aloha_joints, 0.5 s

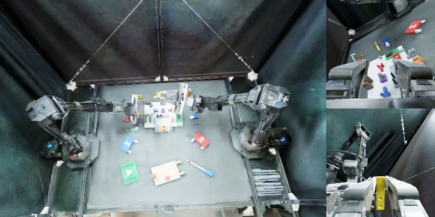R joints -30 9 38 -25 -71 -18, 167 8 280, 7 94 33, 79 -25 56, 15. L joints 39 4 50 53 -49 1, 161 64 140, -1 -97 -26, -87 13 -47, 39. Camera -269 8 1036, 44 -1 -90, -5 -100 -2
[0.688, 0.077, 0.880, 0.927, -0.857, 0.012, 0.60, -0.524, 0.159, 0.668, -0.433, -1.245, -0.316, 0.24]

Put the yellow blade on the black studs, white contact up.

[0.686, 0.077, 0.880, 0.921, -0.857, 0.017, 0.62, -0.498, 0.328, 0.750, -0.465, -1.423, -0.291, 0.00]
